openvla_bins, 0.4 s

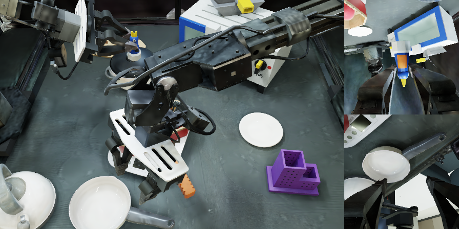R -67 118 483, -22 76 62, 61 60 -52, 59. L -83 -151 593, 81 17 57, -19 -83 52, 17. Camera 559, -2 -63 -77

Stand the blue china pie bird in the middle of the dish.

128 128 128 128 128 128 235 133 165 110 129 172 161 15
